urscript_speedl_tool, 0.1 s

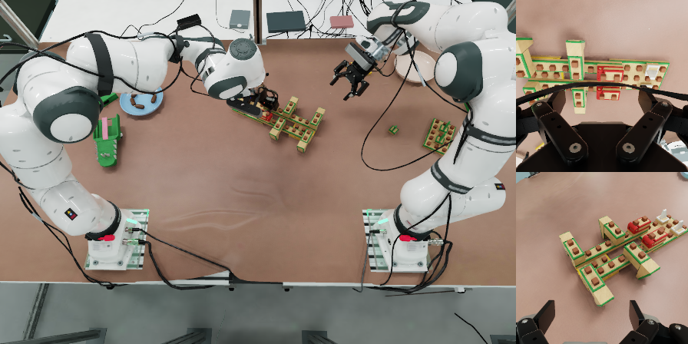R 300 926 776, -60 72 -35, -48 2 88, 88. L -10 879 675, 11 97 21, -90 0 44, 87. Camera 1087, -2 91 42, 100 2 0

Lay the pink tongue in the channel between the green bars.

speedl(in_tool([0.000, 0.000, 0.000, 0.00, 0.00, 0.00]), a=5) # right
rq_move(3) # right
speedl(in_tool([0.010, 0.023, -0.014, 0.04, -0.02, 0.00]), a=5) # left
rq_move(2) # left
